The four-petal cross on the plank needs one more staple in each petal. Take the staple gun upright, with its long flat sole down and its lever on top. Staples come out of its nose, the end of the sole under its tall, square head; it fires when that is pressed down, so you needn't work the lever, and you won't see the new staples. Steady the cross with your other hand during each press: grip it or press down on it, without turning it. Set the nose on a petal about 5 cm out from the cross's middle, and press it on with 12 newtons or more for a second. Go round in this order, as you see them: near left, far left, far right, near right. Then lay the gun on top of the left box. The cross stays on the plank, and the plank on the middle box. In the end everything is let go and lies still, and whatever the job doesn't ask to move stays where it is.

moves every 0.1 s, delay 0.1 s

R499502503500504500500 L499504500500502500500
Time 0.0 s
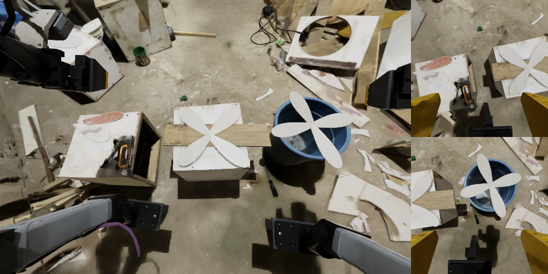C566 R588566294505589545600499490094 L429562313508587549599500484093

R499504507500509501500 L497508500499503500500
R489514515499515503500 L490521499497505500500
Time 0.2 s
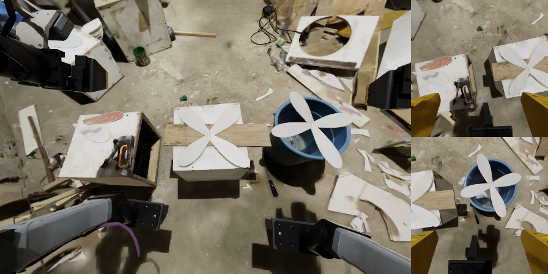C566 R587566294506589545599499489094 L429563313508587549599500484093

R480523523498519504500 L485530498496506499500
R466536532495522506500 L475547495493506499494
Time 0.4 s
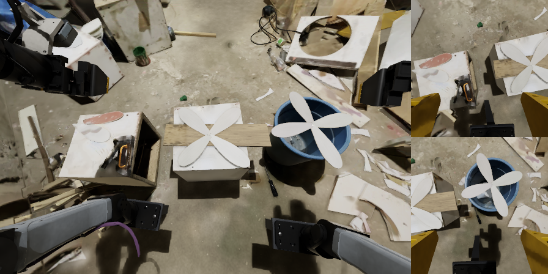C566 R583570296506590543599501484094 L425569312508590544599499484093

R459543538493525507500 L470557493492507499494
R452549542491527508500 L464566492490507499493
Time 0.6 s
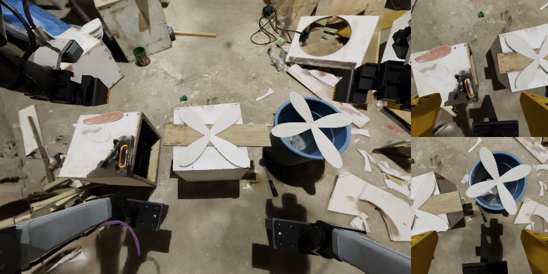C566 R575577302506593537597503477094 L419579310508593536599497484088

R449553542490528508500 L462569492489507499500
R446556541489528507495 L460573494488507498494
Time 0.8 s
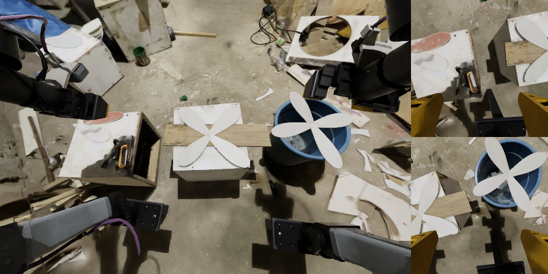C566 R568584306505595531595505470094 L414588307509595530599496484086

R443556540488528507495 L459578494487506498500
R443551540488527506500 L460577493487505498495
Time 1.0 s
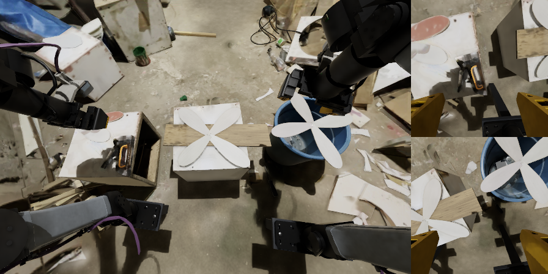C566 R558595312505598520591504459091 L407601305510597521599493485082

R443546541489526506500 L461575492488504498500
R444544538489525506500 L467569493490503499500
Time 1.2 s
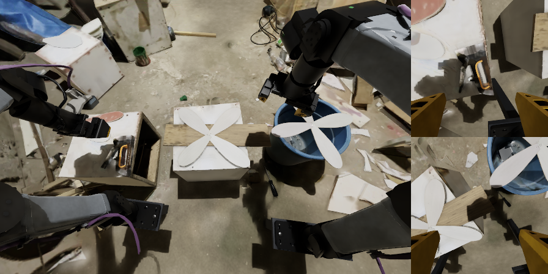C566 R549605318505599512586502449089 L401614303513598512598489485079

R443545533487524506500 L474565492491502499500
R448544528487520506500 L485551492493502498500
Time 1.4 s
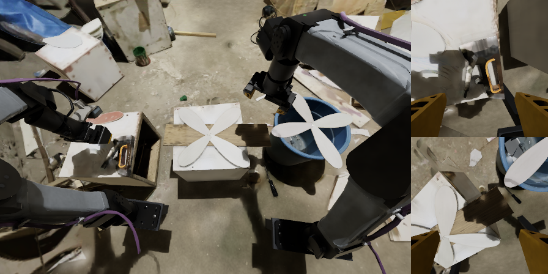C566 R540613327504600508580502441089 L396626302514599506598487486079

R454542520487517505500 L493539492495501497500
R466538511488512504500 L499525492496501497500
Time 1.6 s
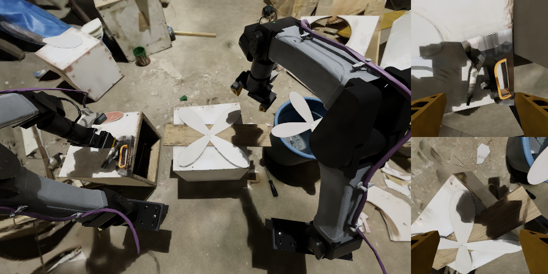C566 R529623337500600505574503433089 L393636301515599501598485487079

R474534506491509503500 L503516491496501497500
R484529498492506502500 L504509491496501497500
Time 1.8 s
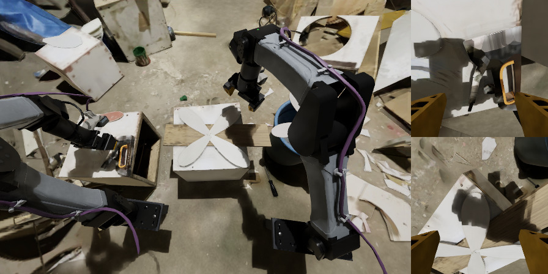C566 R525628340499600504571503430089 L393638301515599501598485487079

R490526494493504501500 L505506491497501497500
R493519492494502500500 L505505491496501496500
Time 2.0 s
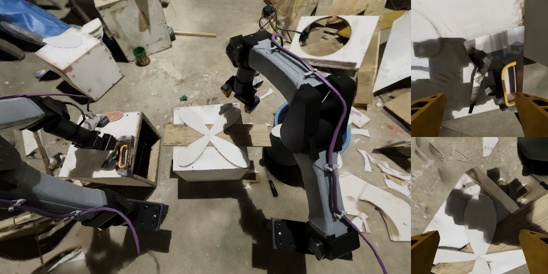C566 R524633340498600501570502428089 L393638301515599501598485486079

R495515491494501499500 L506505490496501496500
R496512490494501499500 L505504491496500496500
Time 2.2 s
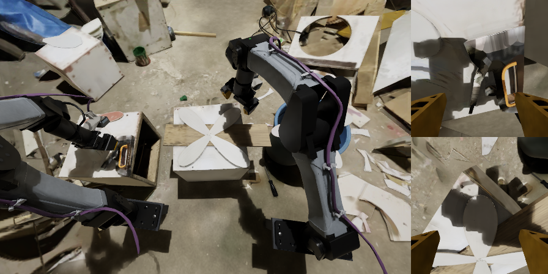C566 R524635340498600500569501428089 L393639301515599501598485486079

R496511490495501499500 L505504491496500496500
R496508491495501500500 L505503491497500497500
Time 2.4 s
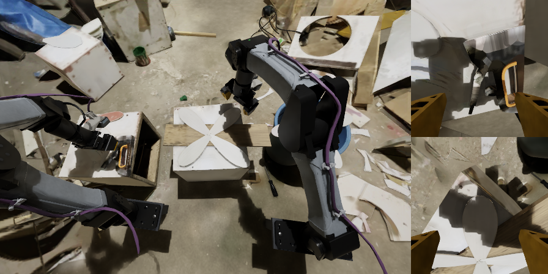C566 R524635340498600500569501427089 L393639301515599501598485486079

R496508491495500500500 L505502492497500497500
R496508490495500500500 L505500494498500497500
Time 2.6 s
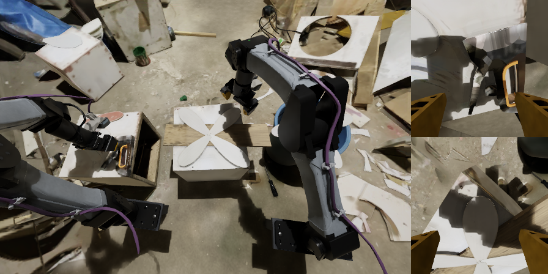C566 R523635341498600500569501427089 L393640300516599500598484486079

R496508490495500499500 L504499496
R497507490495500499500 L504499496
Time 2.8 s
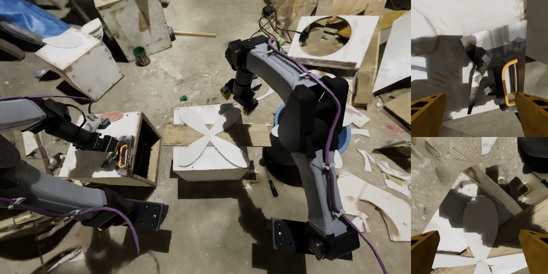C566 R523636340498600500569501427089 L393640300517599499598483486079

R498506491495500499500 L504499498
R500503493496501499500 L503499499
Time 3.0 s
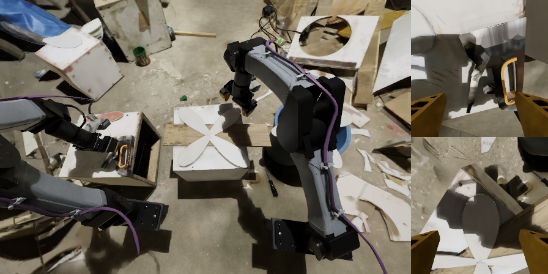C566 R522637340498600498569500428089 L393640299517598498598483487079

R502499495 L502499500
R502495498
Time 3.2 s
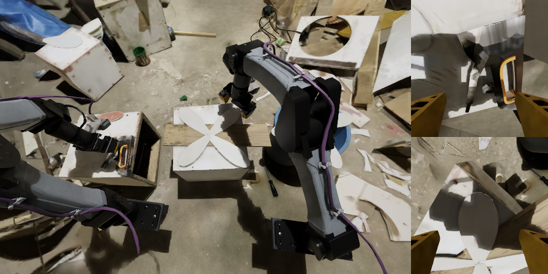C566 R522639338499600496569498427089 L394640299518598498597482487079

R501494500
R501495501
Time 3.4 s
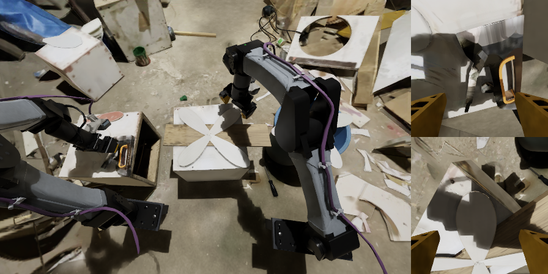C566 R522638338499600495568497427089 L394640299518598498597482487079

R501497501
hold
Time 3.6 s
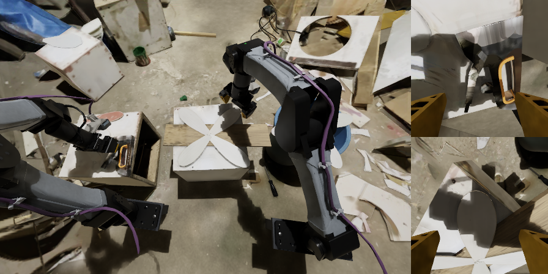C566 R522638338499600495568497427089 L394640299519598498597481487079

hold
R500499501
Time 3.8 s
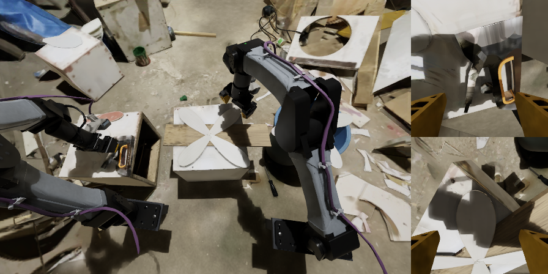C566 R522638338499600495568497427089 L394640299519598498597481487079

R500499502
hold
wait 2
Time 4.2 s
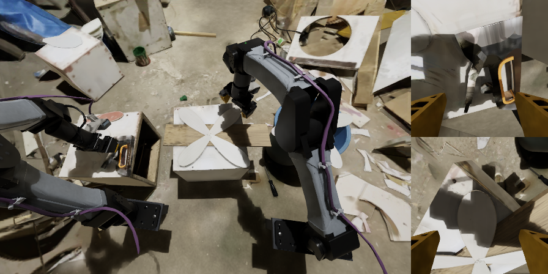C566 R522637338499600495568497427089 L394640299519598498597481487079

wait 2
R499506502501500501491 L499503503501500501500
R498513505502500501491 L498507505502500502500
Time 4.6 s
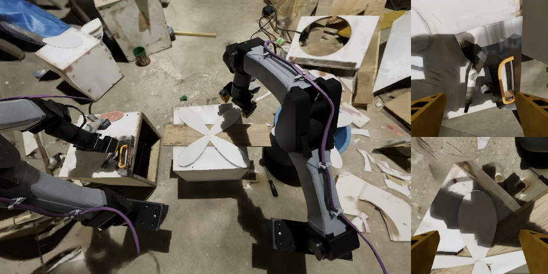C566 R522637338499600495568498427087 L394640299519598498597481487079

R498517505502500501495 L500512506
R497521505 L501518506
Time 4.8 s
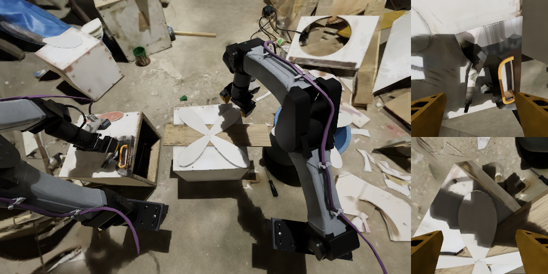C566 R522638338499600496568498427081 L394640299519598498597481487079

R498521504 L502519506501500501500
R498520504 L501516506
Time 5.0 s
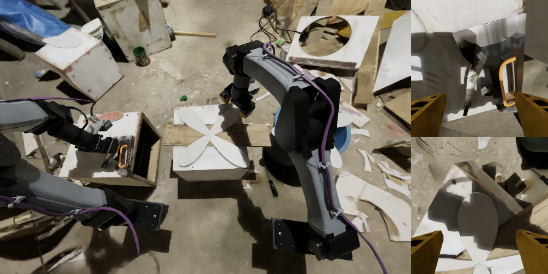C566 R522639338498600496568498427081 L395642298519598497597481487079

R498521503 L500510507502500502500
R498521504 L501506506
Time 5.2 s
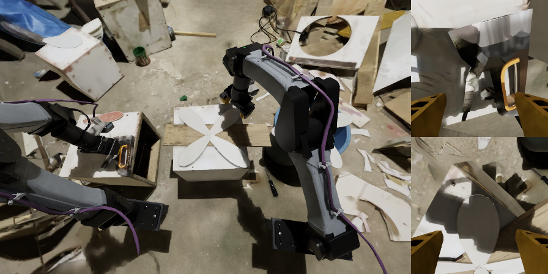C566 R522641338498600496568498427081 L395644298520598496597480487079

R498522503 L500505507
R498523502 L499505507
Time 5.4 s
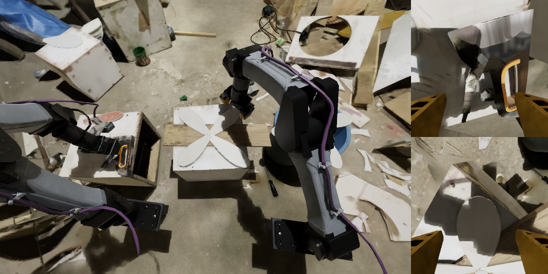C566 R522642339498600496568499427081 L395644298520598497597480487079

R499522500499500500500 L499508508503500502500
R499521500 L499511509503500503500
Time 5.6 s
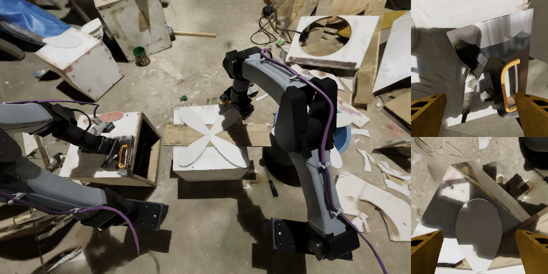C566 R522644338498600496568498427081 L395644298520598497597480487079

R499517501 L500514508503500502500
R499513502 L501515507
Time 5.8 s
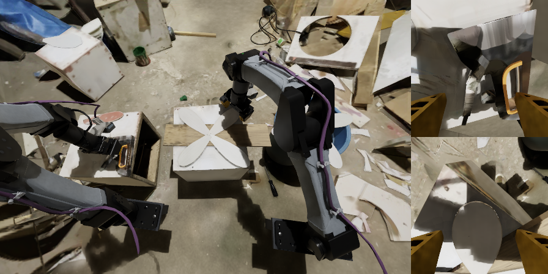C566 R522646338499600495568497427081 L395646298519598497597481487079

R499510502 L501514506501500502500
R499510502 L502513505
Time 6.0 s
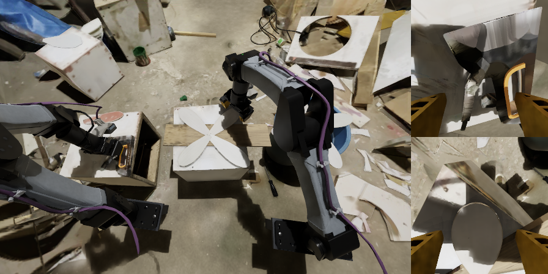C566 R522646338499600495568497427081 L395647298520598497597480487079

R499510501 L501509505
R499510501 L500507505
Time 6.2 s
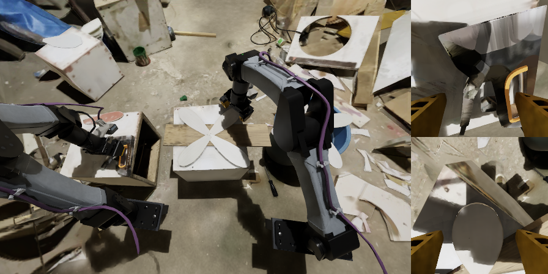C566 R522646338499600495568497427081 L396649298520598496597480486079

R499509501 L499505506
R499506501 L499505506
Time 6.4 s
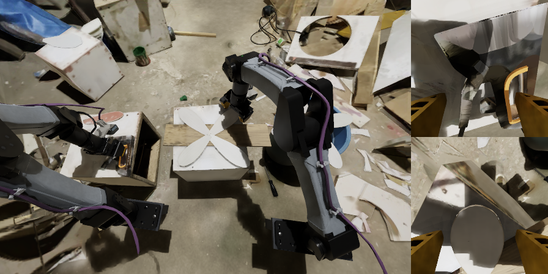C566 R522647338499600495568497427081 L396649298520598496597480486079

R499504501 L499505505
R500503500 L499505505
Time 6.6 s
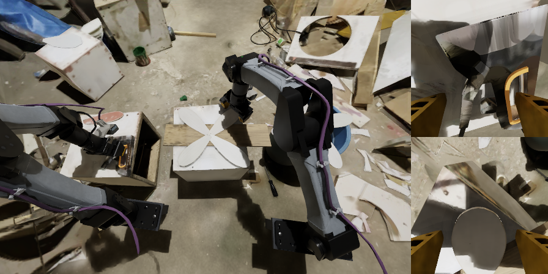C566 R522648339498600496568498427081 L396649298519598497597480486079

L499504504
L499502503
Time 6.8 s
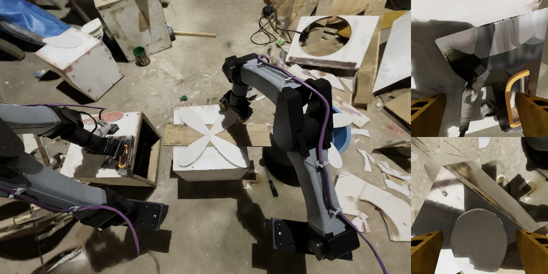C566 R522649339498600496568498427081 L396650299519598497597481486079

L499501501
hold
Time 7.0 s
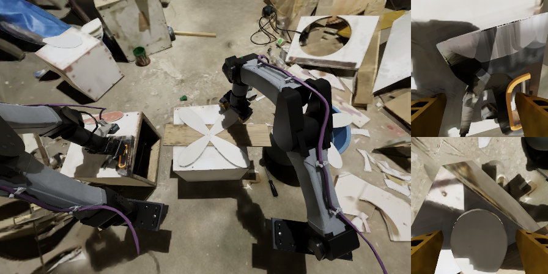C566 R522649339498600496568498427081 L396650300518598498597482486079

hold
hold
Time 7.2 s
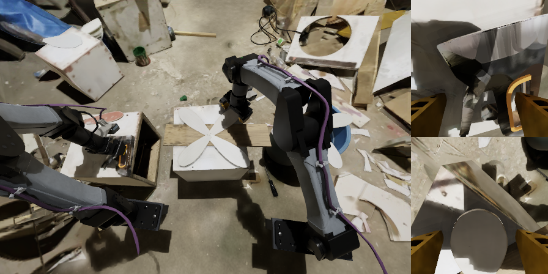C566 R522649339498600496568498427081 L396650300518598498597482486079

hold
L499500499
L499501499
R500499500500500500460 L500501499499500500460
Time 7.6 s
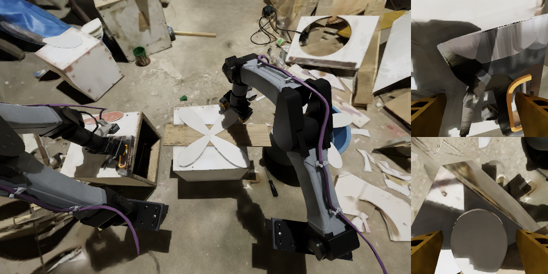C566 R522649339498600496568498427081 L396650300518598498597482486079

R500499500500500500460 L500501500500500500460
R500499500500500500460 L495501501500500502460
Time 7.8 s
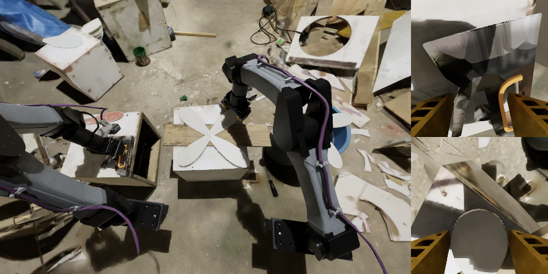C566 R522649339498600496568498427063 L398650299520598498597479487060

R500499500500500500460 L495501502501500502460
R500499500500500500460 L495501502501500502460
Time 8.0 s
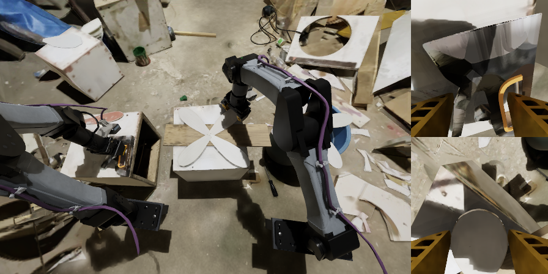C566 R522649339498600496568498427063 L398650299520598498597480487060

L495501502
L495501502
L496501501
L496501501
L496501501
L496501501
L497501501
L497501501
L500493499499500499490
L504486497498500497490
L504472496
L504459496499501499490
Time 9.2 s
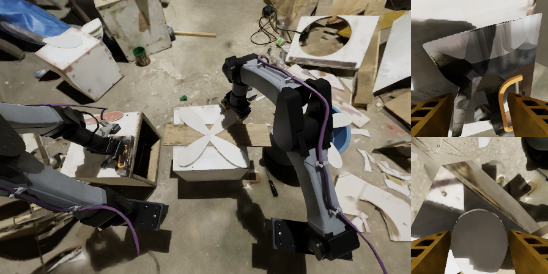C566 R522649339498600496568498427063 L398650299520598497597480487060

L508442500503505505490
L515428504509510510490
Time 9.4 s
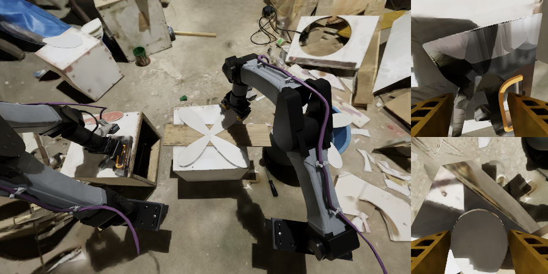C566 R522649339498600496568498427063 L396648299516599496598483486060

L530422510517517519490
L544426513522523524490
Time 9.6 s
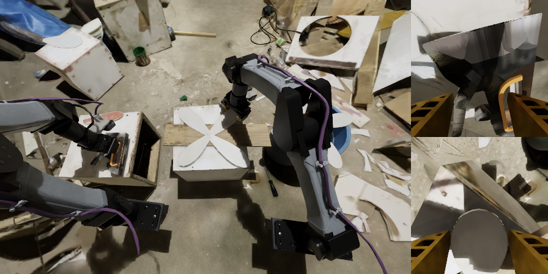C566 R522649339498600496568498427063 L396636302501600504598500478060

L558437507523526527490
L558446506525525530490
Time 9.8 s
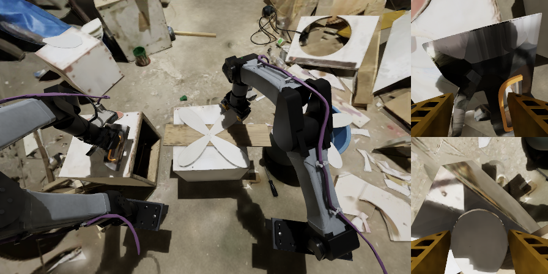C566 R522649339498600496568498427063 L403628303491599513593513465060

L555450508527523531490
L551450514532522531490
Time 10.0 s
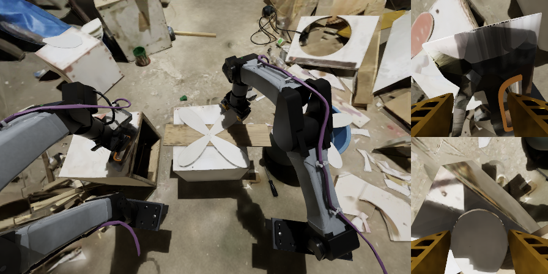C566 R522649339498600496568498427063 L415622302480595524581529450060

L549450518535520529490
L550450520538520528490
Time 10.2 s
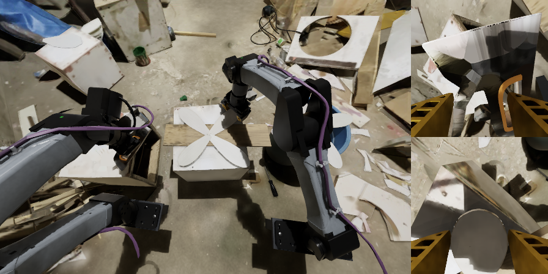C566 R522649339498600496568498427063 L426618302472588538564547439060

L555452519539521527490
L559454518540523526490
